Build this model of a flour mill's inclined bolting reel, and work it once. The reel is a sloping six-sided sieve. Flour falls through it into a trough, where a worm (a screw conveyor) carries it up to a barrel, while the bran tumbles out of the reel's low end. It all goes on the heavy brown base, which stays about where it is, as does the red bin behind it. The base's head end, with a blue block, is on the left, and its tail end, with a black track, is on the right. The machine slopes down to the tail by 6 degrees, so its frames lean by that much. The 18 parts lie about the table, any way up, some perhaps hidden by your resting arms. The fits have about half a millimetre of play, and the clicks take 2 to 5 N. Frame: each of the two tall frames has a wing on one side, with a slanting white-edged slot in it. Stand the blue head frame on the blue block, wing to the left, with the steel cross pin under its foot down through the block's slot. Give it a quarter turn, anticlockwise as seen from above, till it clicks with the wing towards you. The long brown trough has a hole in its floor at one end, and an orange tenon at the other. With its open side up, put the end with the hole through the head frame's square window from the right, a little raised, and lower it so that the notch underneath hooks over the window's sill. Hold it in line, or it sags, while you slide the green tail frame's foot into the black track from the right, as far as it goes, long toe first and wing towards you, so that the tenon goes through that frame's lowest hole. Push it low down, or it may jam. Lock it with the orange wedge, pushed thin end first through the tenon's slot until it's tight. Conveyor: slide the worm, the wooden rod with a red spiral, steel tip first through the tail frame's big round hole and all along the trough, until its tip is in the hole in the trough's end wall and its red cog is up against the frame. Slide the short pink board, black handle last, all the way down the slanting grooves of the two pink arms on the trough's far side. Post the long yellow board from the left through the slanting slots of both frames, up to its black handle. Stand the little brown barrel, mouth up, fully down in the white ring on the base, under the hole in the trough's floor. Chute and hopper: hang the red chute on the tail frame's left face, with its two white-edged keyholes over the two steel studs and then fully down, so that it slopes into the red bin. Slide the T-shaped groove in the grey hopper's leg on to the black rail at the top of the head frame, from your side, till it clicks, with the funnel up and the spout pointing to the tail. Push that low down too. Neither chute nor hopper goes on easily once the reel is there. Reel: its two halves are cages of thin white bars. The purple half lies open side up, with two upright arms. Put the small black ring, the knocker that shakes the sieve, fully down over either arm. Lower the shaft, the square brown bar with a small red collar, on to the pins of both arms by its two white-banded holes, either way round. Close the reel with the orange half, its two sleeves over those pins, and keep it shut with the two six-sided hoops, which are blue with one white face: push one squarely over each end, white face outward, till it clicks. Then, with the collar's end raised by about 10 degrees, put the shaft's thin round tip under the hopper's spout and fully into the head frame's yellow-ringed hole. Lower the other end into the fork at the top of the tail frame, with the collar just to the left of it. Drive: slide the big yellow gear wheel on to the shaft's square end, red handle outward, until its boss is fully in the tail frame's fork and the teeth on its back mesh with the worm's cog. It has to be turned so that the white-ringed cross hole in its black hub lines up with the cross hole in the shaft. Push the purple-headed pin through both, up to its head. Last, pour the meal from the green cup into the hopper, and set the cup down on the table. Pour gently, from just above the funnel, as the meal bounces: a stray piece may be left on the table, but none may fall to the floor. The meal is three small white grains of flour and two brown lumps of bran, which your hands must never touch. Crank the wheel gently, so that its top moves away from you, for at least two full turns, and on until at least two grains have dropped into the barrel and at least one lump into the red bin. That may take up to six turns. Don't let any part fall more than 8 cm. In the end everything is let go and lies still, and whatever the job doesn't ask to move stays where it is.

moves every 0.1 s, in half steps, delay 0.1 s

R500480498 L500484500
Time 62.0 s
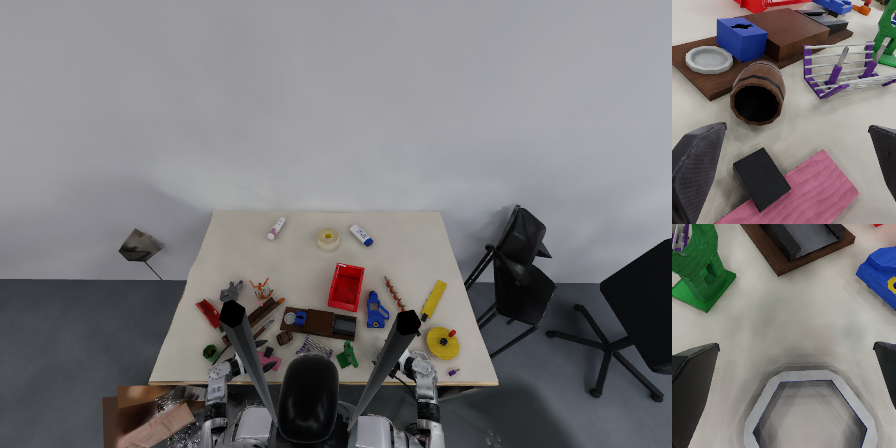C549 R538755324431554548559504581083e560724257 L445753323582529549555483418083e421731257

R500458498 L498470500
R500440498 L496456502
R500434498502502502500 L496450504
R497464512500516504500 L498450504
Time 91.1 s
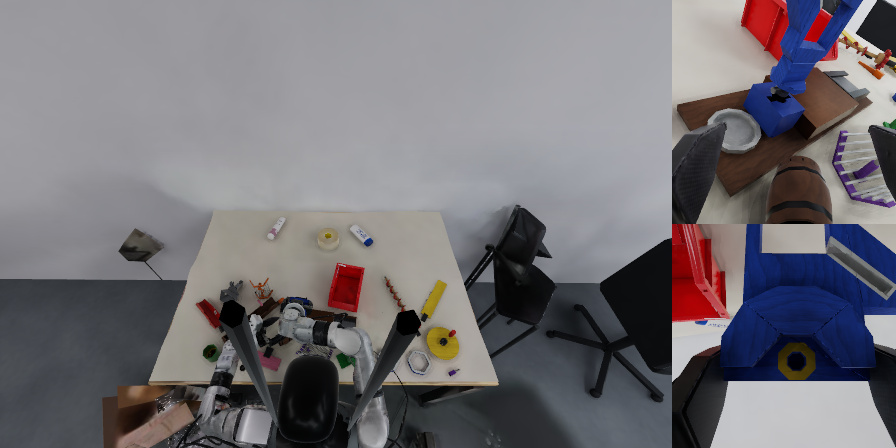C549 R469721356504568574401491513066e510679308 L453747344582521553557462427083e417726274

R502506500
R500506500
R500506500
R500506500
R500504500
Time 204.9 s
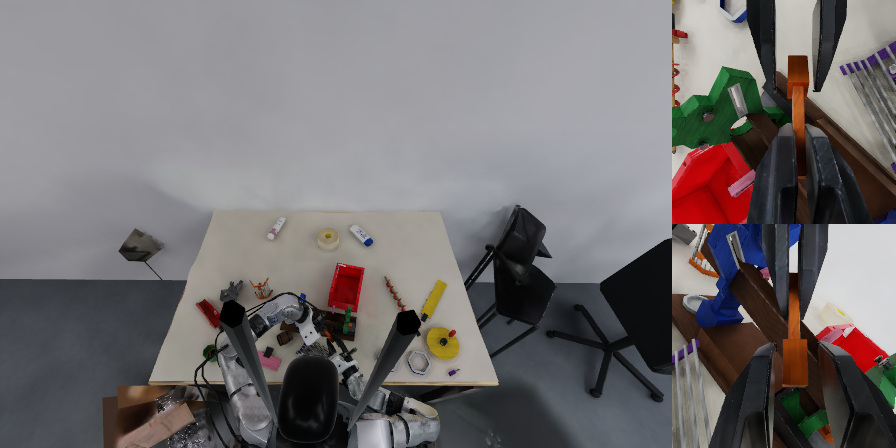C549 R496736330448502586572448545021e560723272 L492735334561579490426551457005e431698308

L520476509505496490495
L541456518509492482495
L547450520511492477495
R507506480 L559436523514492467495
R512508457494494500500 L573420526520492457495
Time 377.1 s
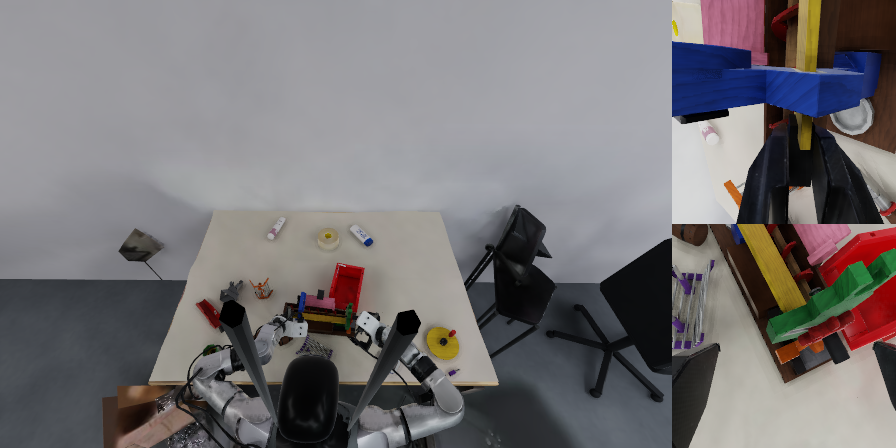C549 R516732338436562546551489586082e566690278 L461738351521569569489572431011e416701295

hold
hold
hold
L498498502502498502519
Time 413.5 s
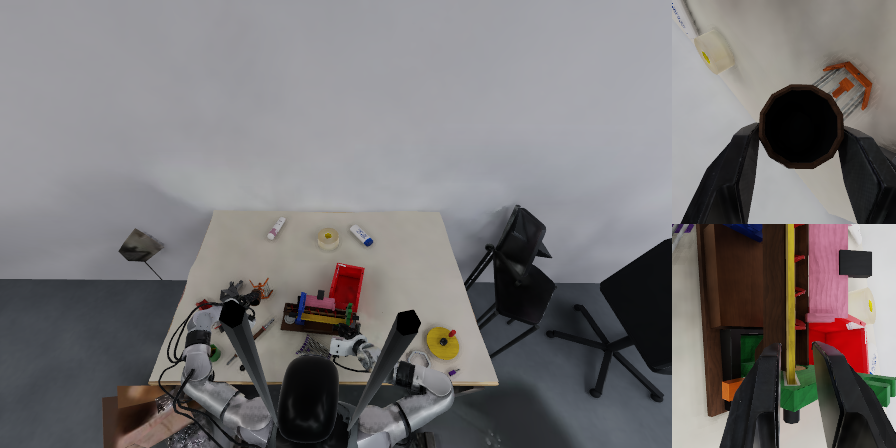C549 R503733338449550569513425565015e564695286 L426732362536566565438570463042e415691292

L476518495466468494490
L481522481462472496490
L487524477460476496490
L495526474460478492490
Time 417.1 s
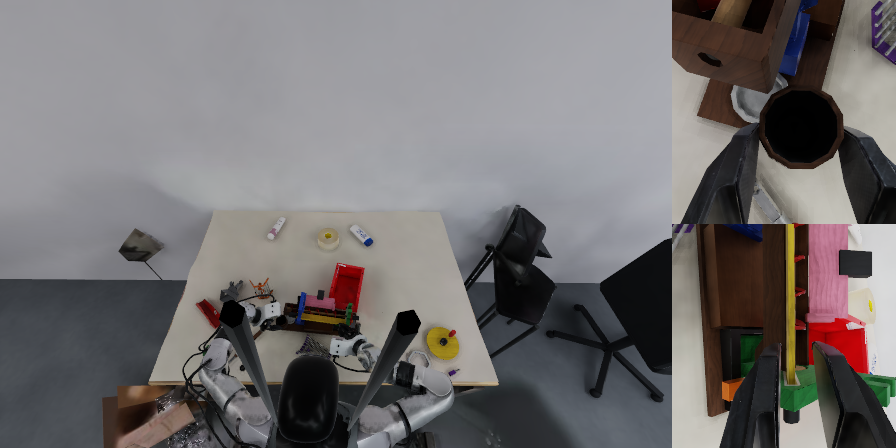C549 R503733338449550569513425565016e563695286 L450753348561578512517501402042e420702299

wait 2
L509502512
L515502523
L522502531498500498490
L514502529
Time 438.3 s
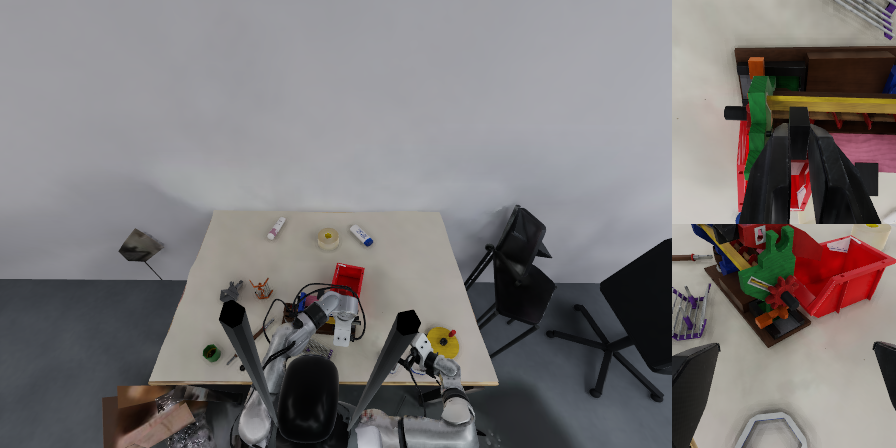C549 R546725326427532561564500577082e567682265 L504727338492599515401491509010e472677307

L498512500
L496516502
L494514504
L494516502
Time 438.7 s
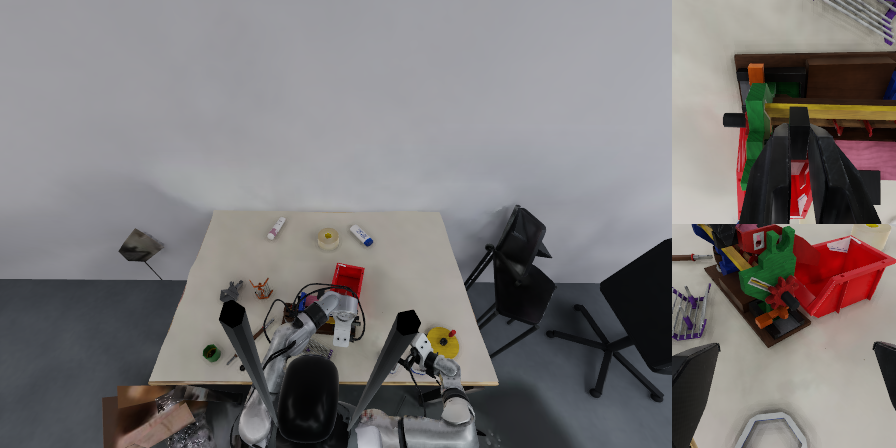C549 R546725326427532561564500577082e567682265 L503729338492599513401491509010e472677308

L494516502
L496514502
L496514504
L496516504
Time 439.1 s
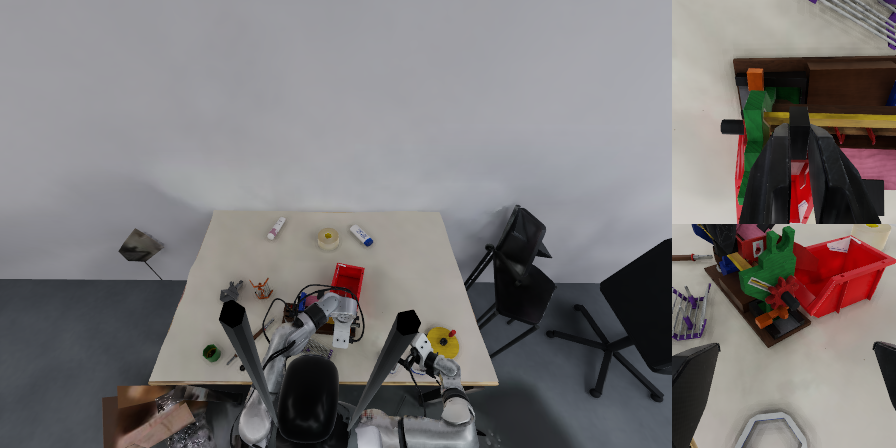C549 R546725326427532561564500577082e567682265 L503731338493599513401492509009e472678308

L496514504
L496508502
L496504502
L496502502
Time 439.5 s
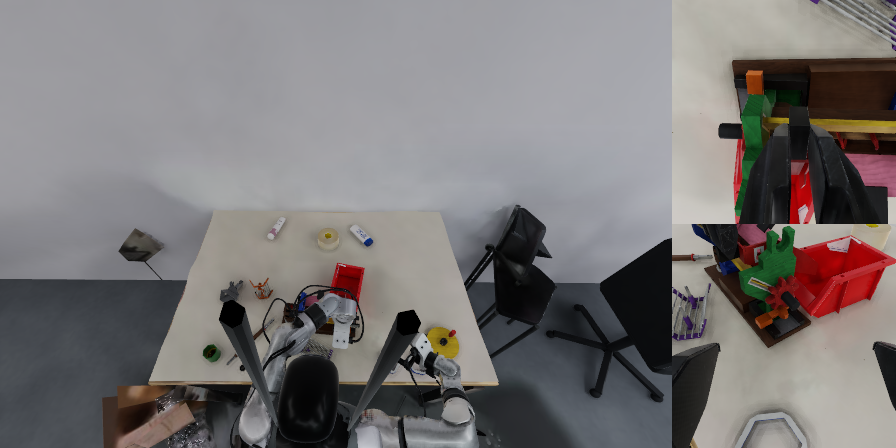C549 R546725326427532561564500577082e567682265 L503732337493599513401491509009e472678308

L496500504
L496500504
L496498504
L498498504
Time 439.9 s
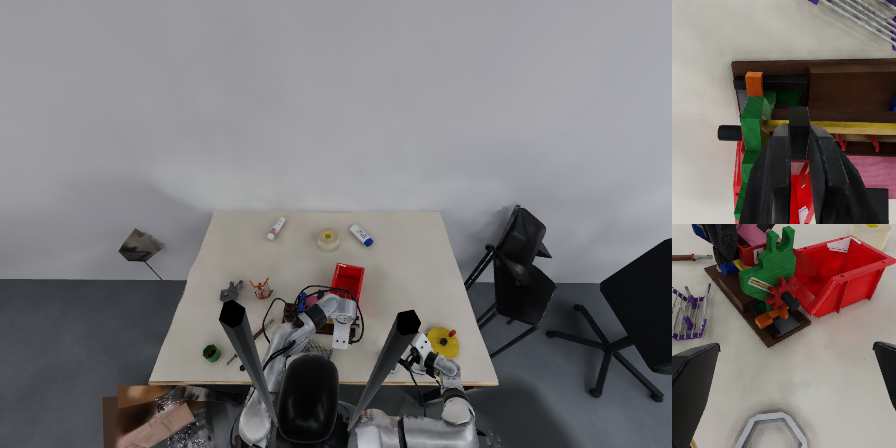C549 R546725326427532561564500577082e567682265 L503733338492599513401491509009e472678308

L498498504
hold
hold
hold
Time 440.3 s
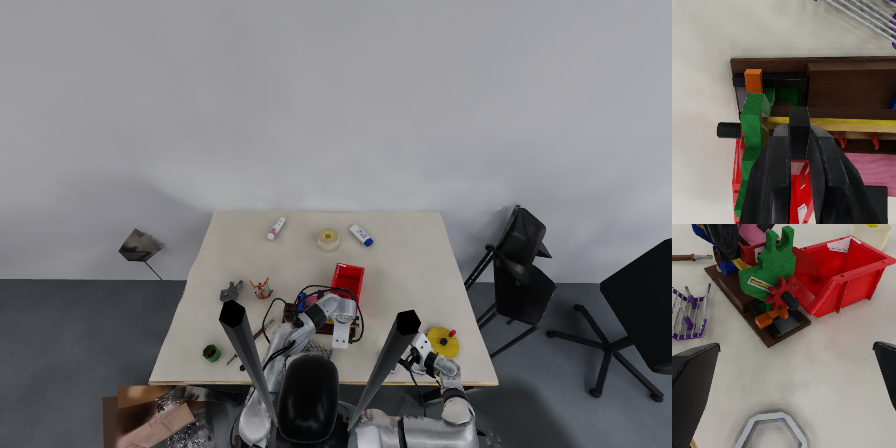C549 R546725326427532561564500577082e567682265 L503733338492599514401491509009e472678308

L500500500502502504490
L502500500504504504491
L504500500504504504490
L504500500
L506502498
L506500498
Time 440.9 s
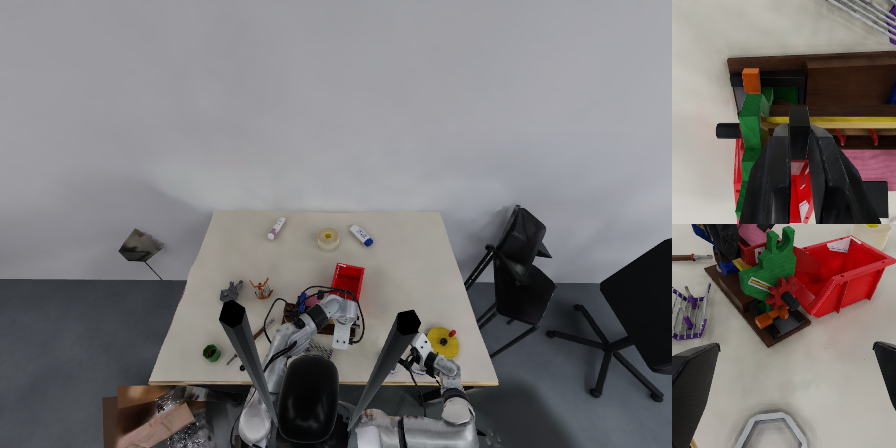C549 R546725326427532561564500577082e567682265 L503732338490598516401488510009e473678308

L508502498
L510502497
L508502498
L508502496
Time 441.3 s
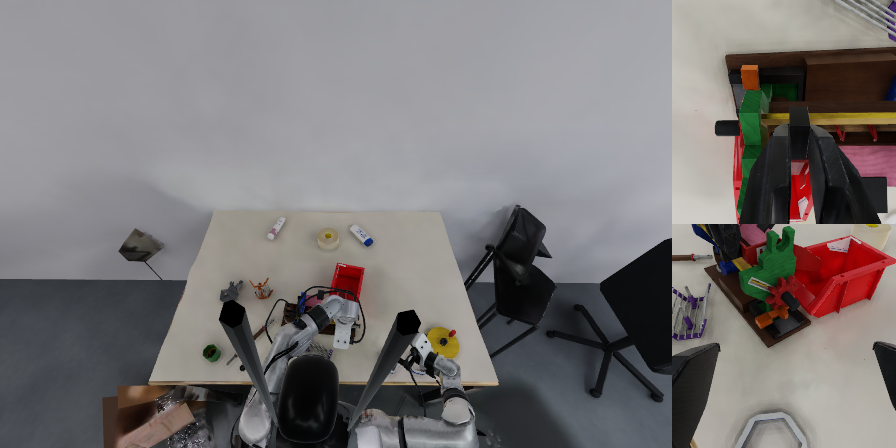C549 R546725326427532561564500577082e567682265 L503732339489598517401487510009e473678308

L506502494
L508502494
L508502494
L508502496
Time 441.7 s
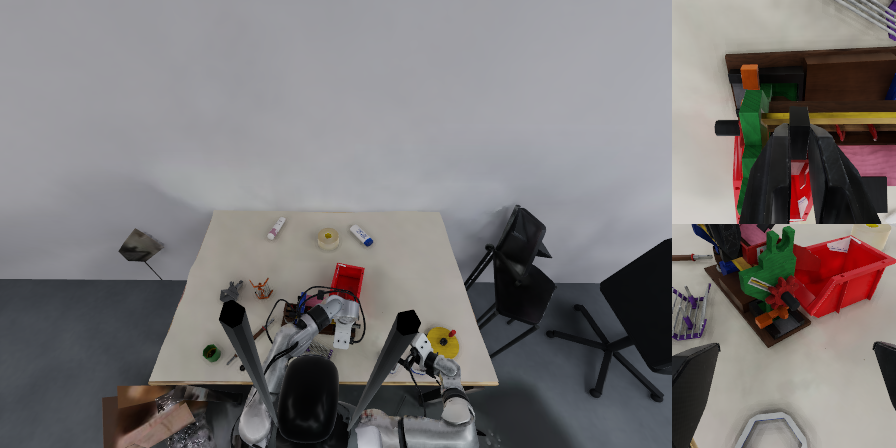C549 R546725326427532561564500577082e567682265 L503732339489598517401487510009e473678308

L506502496
L506502496
L506502496
L506502496
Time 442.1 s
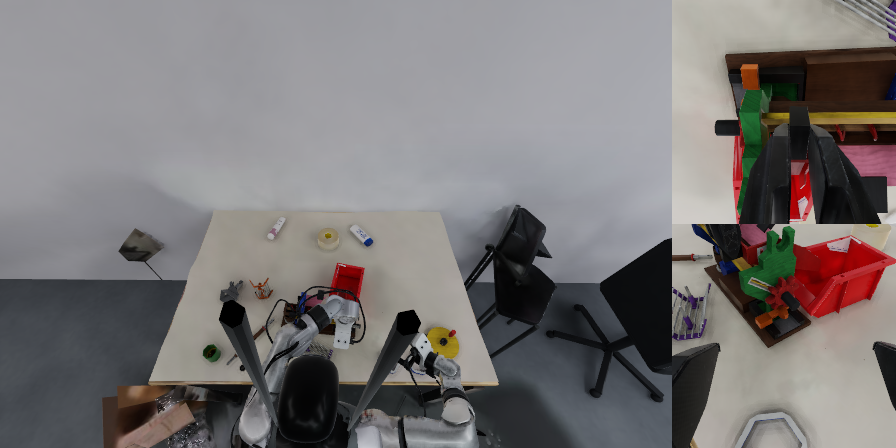C549 R546725326427532561564500577082e567682265 L503732339489598517401487510009e473679308

L500500500500500500491
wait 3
L498500502
L494500502
L492498504502500502491
L490498505
L490498505504498504491
L488498505504498504491
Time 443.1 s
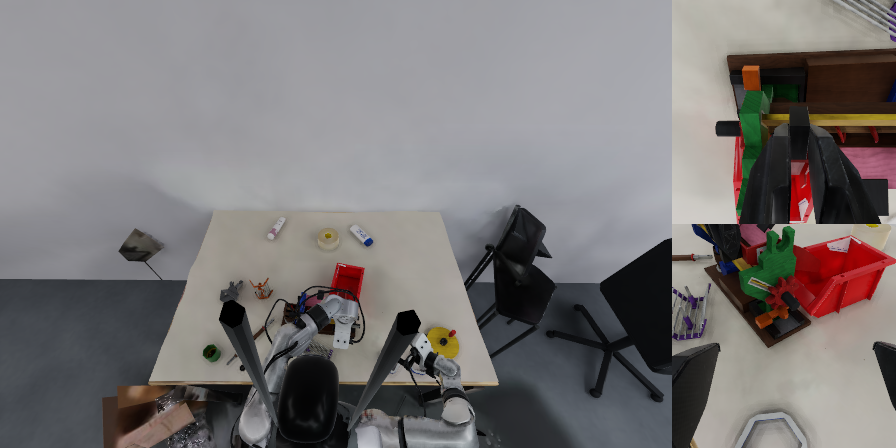C549 R546725326427532561564500577082e567682265 L503733338490598516401488510009e473678308

L488498505504498506491
L488498505504500506491
L488498507506500506491
L488496507506498506491
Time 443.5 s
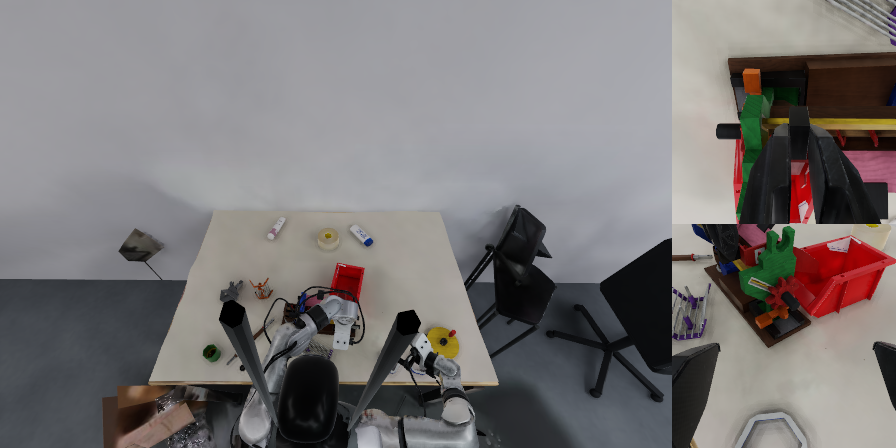C549 R546725326427532561564500577082e567682265 L503733338490598516401489510009e473677308

L488496509504498506491
L488496509504498506491
L490496509504498506491
L490498507
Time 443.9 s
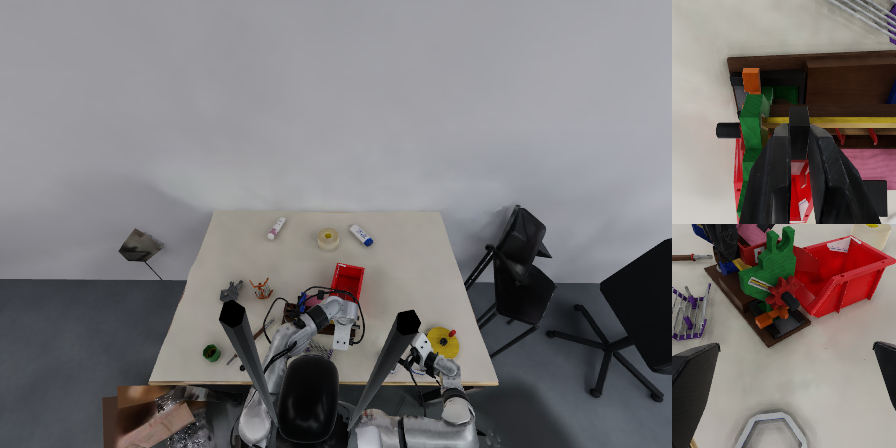C549 R546725326427532561564500577082e567682265 L503733338490598517401488510009e473677307

L492498504
L496498504
L496498502
hold
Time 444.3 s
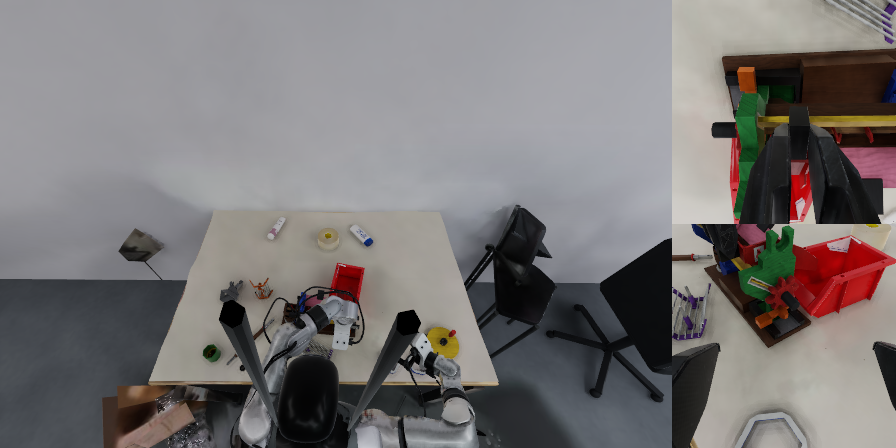C549 R546725326427532561564500577082e567682265 L502732338488598518401487509009e472677307

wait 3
L500500500
L502502500498500498491
hold
L506502500
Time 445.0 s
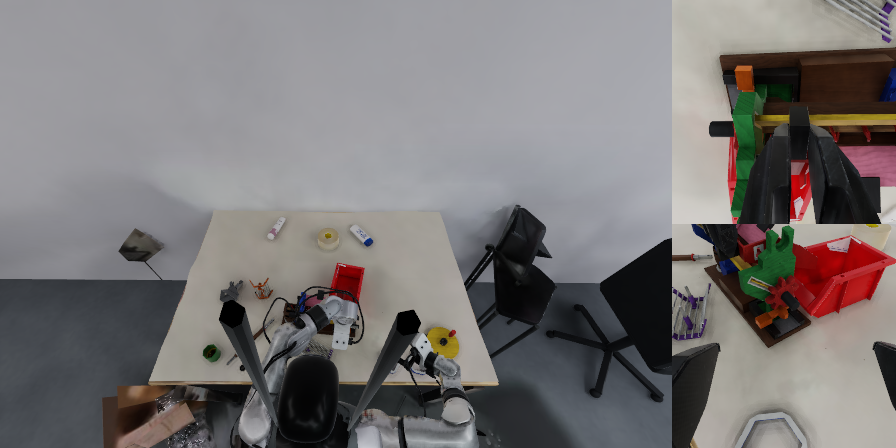C549 R546725326427532561564500577082e567682265 L502732339488598518401487509009e473677307

L506504498
L508502498
L508502496
L510504495
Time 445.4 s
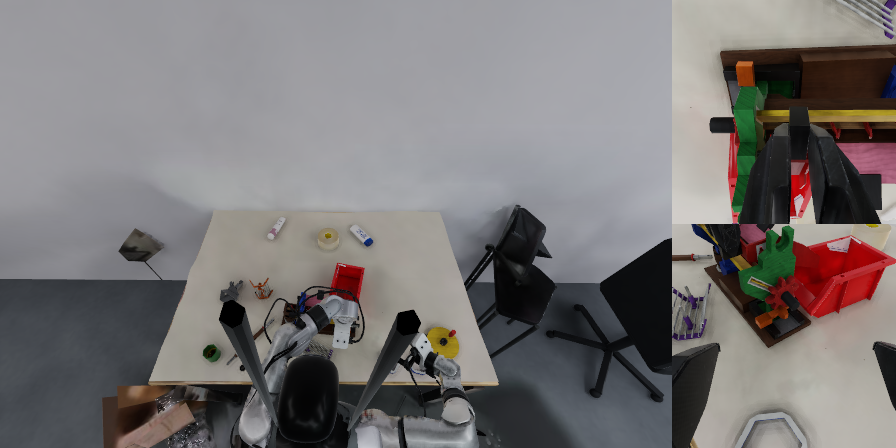C549 R546725326427532561564500577082e567682265 L503732339488598519401486509009e473678308

L508504494
L508504494
L504502494
L504502494
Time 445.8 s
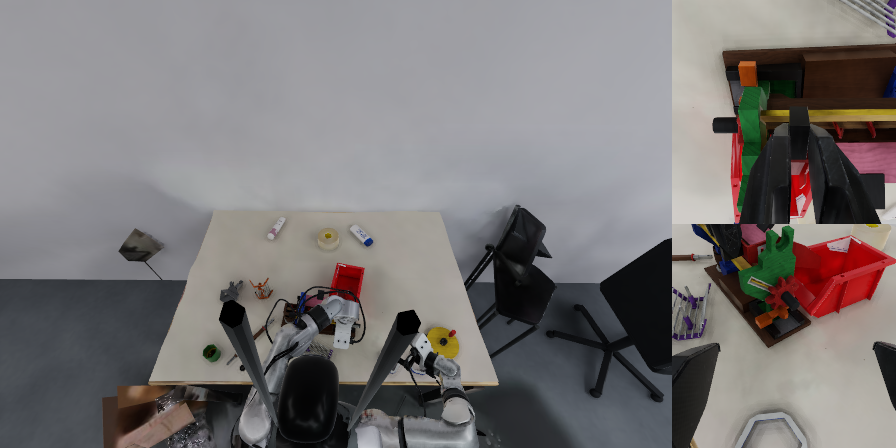C549 R546725326427532561564500577082e567682265 L503732339488598519401486509009e474678307

L504502494
L504502496
L504502496
L502502498
hold
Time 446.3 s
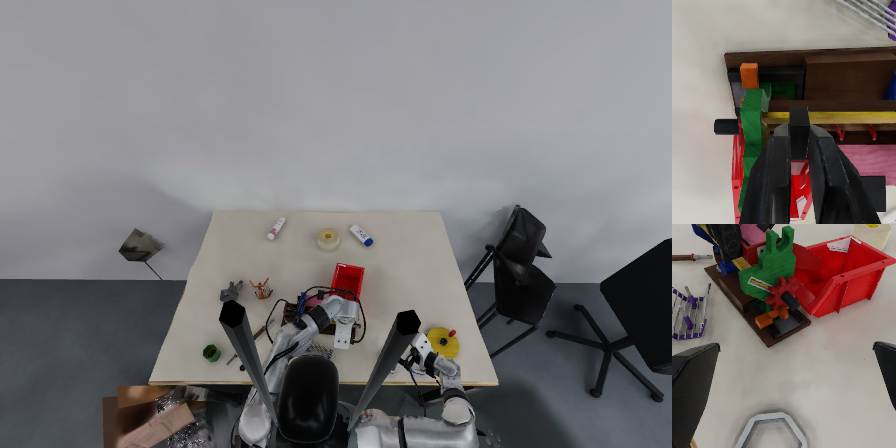C549 R546725326427532561564500577082e567682265 L503732339488598518401487509009e473678308

hold
L498502500
L496500500
L494500500
L492498502
L492498502
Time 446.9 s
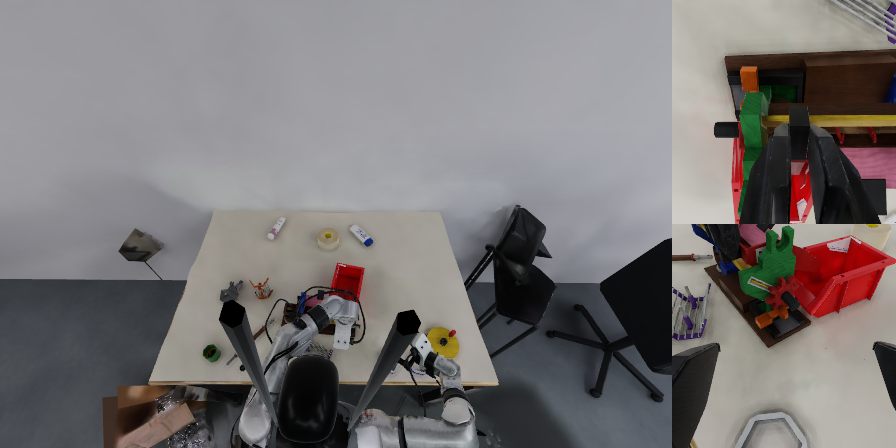C549 R546725326427532561564500577082e567682265 L503733338489598516401487510009e473678308

L494498504
L494498504
L494496506
L494496506
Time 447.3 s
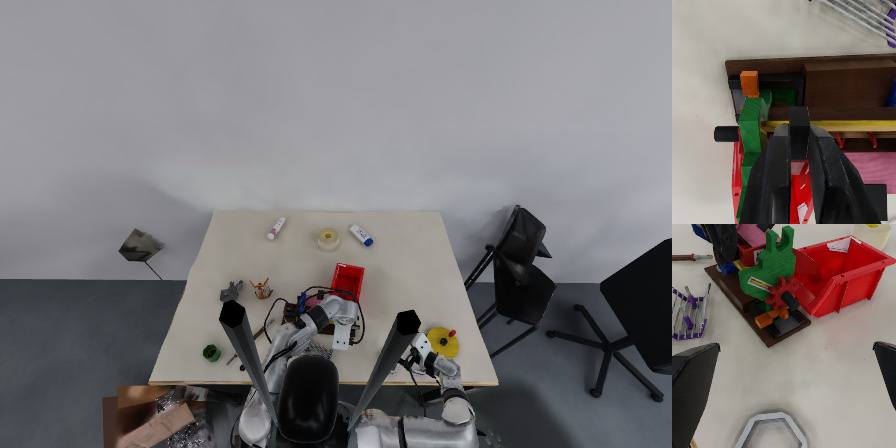C549 R546725326427532561564500577082e567682265 L503733337489598515401488510009e473678308

L494496508
L494496508
L496496508
L498496504
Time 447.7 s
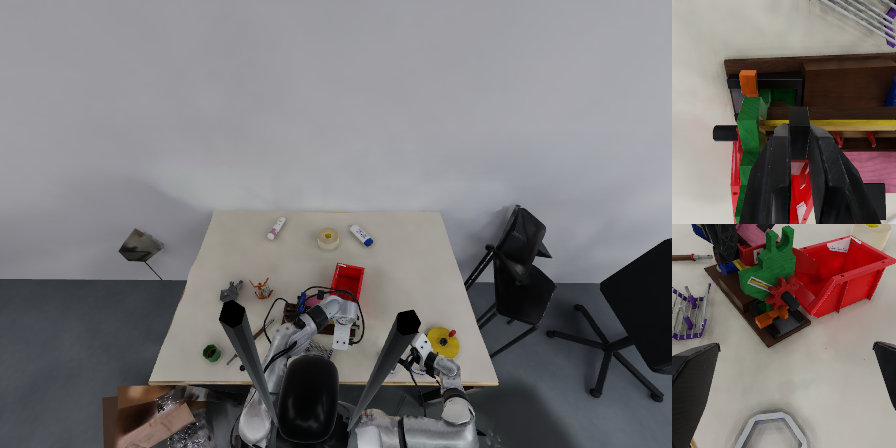C549 R546725326427532561564500577082e567682265 L502733338489598516401487509009e473678308

L498498502
hold
hold
hold
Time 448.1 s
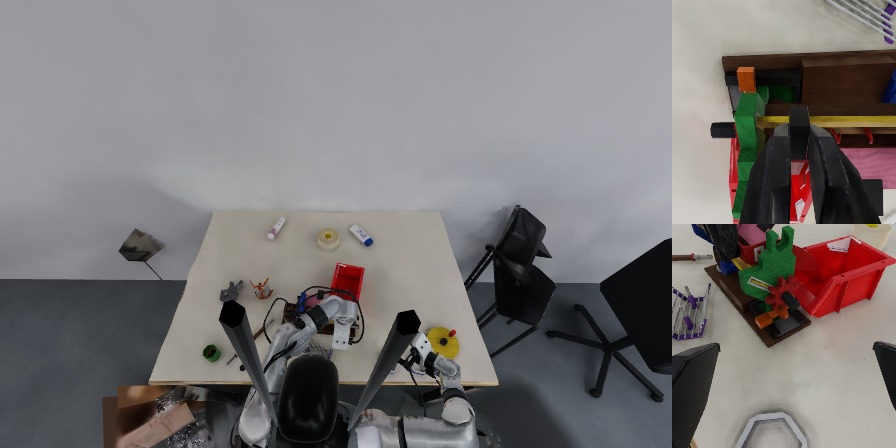C549 R546725326427532561564500577082e567682265 L502733338489598517401487509009e472677308

hold
L502500500502500498491
L504500500
L504500500
L506502500
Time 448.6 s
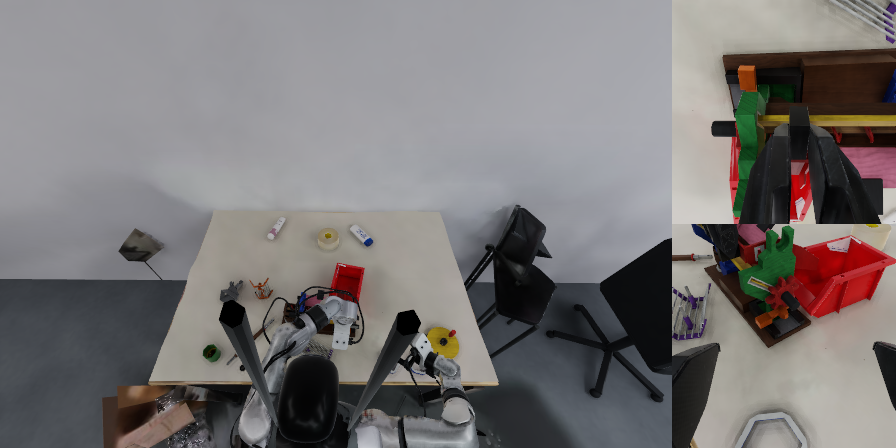C549 R546725326427532561564500577082e567682265 L502732338489598518401487509009e472677307

L508502500
L510502497
L508504496
L508504496
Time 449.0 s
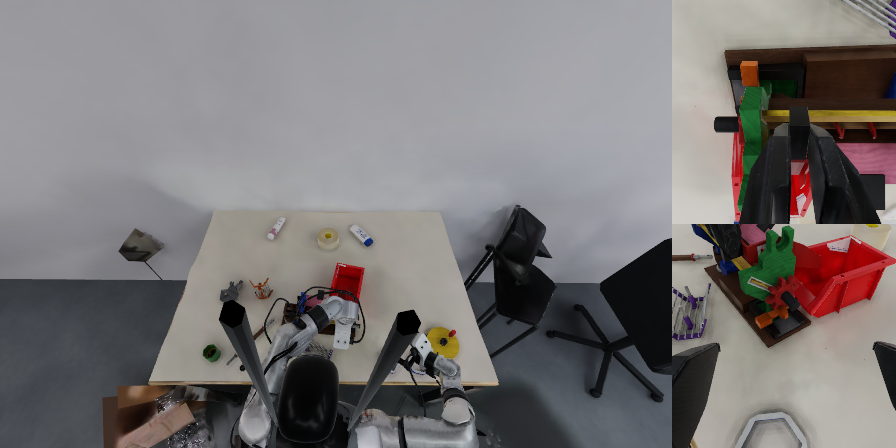C549 R546725326427532561564500577082e567682265 L503732339489598519401487509009e473677307

L508504496
L508504496
L506504494
L506504494
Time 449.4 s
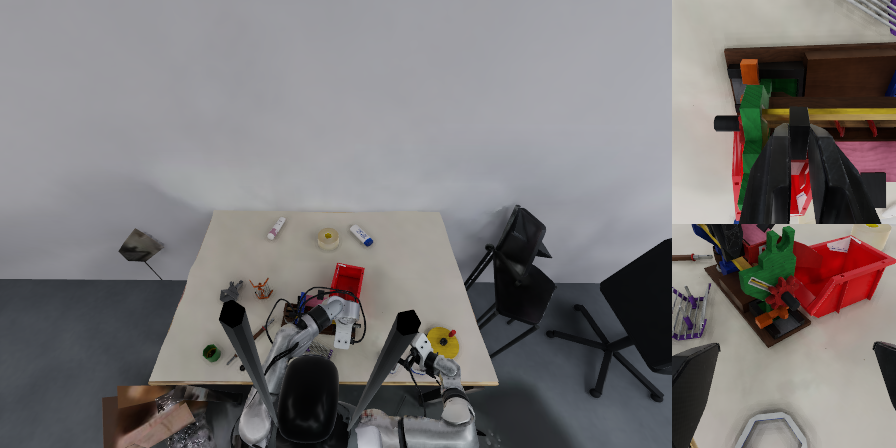C549 R546725326427532561564500577082e567682265 L504732339488597520401486509009e474678307

L506504492
L506504494
L506504494
L504502496
L504502496
L504502496
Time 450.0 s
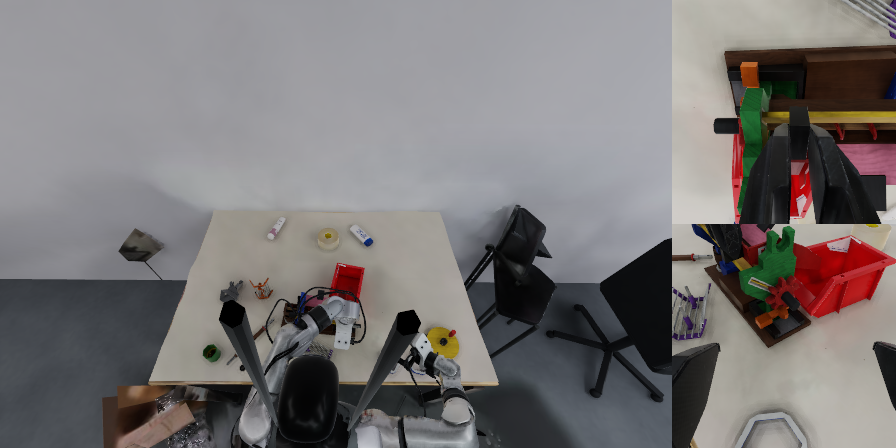C549 R546725326427532561564500577082e567682265 L503733339488598519401486509009e474678307

L504502498
L504502498
L504500498
L504500498
hold
hold
L500500500
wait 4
L498500502500500502490
L494498502
L492498502
L490498505502498502491
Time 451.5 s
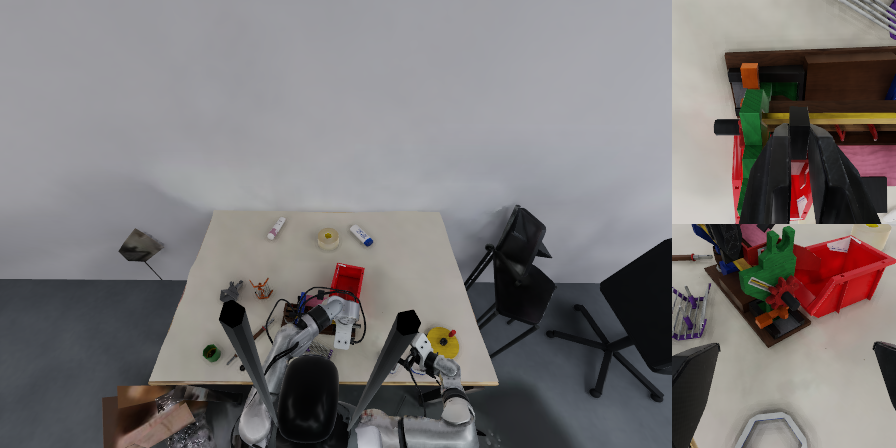C549 R546725326427532561564500577082e567682265 L503733339489598518401487509009e474678307

L490498505
L488496505502498506491
L488496505502498506491
L488496503502498506491
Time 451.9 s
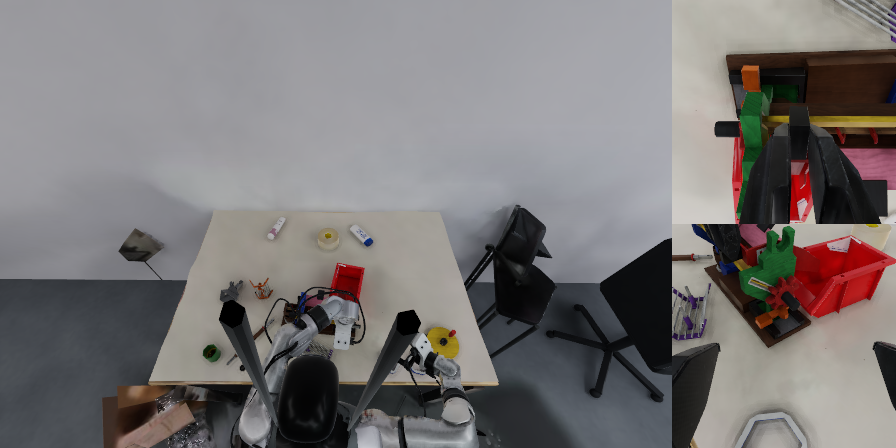C549 R546725326427532561564500577082e567682265 L503733338489598517401487509009e473678308

L488496505504498504491
L488496505504498504491
L488496507504498506491
L488496507504500506491
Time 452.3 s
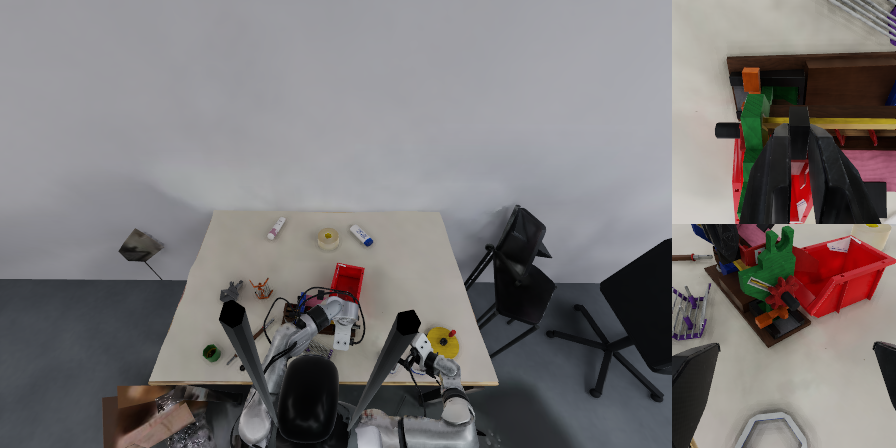C549 R546725326427532561564500577082e567682265 L503733338490598517401488509009e473677307

L490496507502500506491
L490496507
L494498506
L494502504
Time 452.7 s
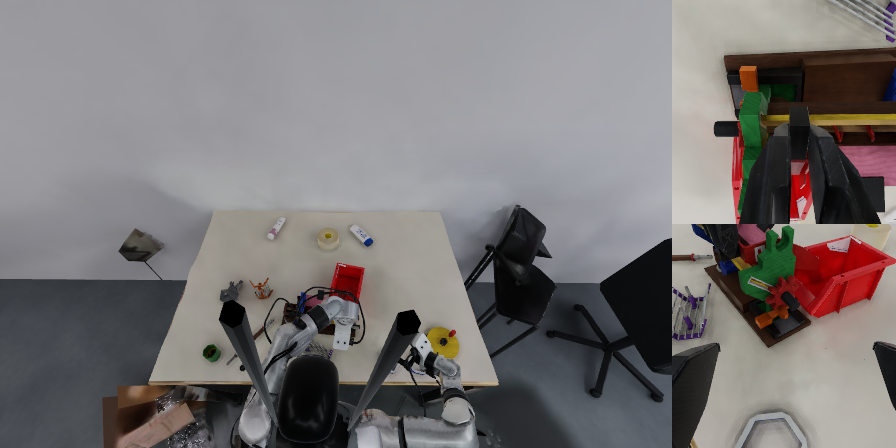C549 R546725326427532561564500577082e567682265 L503732338488598518401486510009e473677307

L496502502
L496502502
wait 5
R501492528488500499500
R501486558476502497500
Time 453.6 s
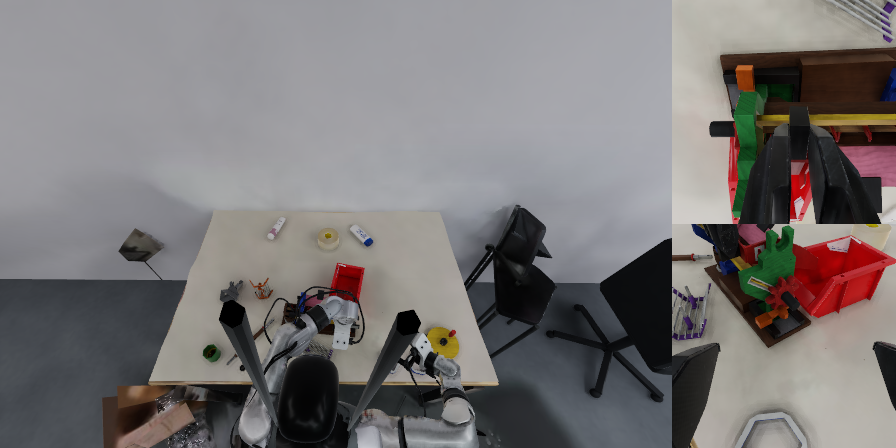C549 R546725327427533560564501577082e567683266 L502732339488598518401486509009e473677307

R501486564472502497500
R489486559468496496500
R477480559466490492500
R478480545474492493500
